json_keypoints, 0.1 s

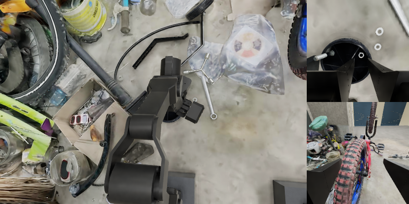R 360 -187 548, 98 2 -21, 1 -100 -2, 86. L 298 186 40, 0 1 -100, -44 -90 -1, 26. Camera 179 96 743, 18 24 -95, 4 -97 -23
{"right": {"points": [242.2, -189.2, 572.8, 358.9, -134.3, 549.0, 360.3, -240.0, 547.2]}, "left": {"points": [298.0, 184.9, 160.3, 288.2, 165.0, 40.2, 308.4, 206.0, 40.4]}}

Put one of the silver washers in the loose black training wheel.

{"right": {"points": [242.1, -189.2, 572.8, 358.8, -134.3, 549.0, 360.3, -239.9, 547.2]}, "left": {"points": [298.5, 184.9, 160.5, 288.6, 164.9, 40.3, 308.9, 206.2, 40.6]}}
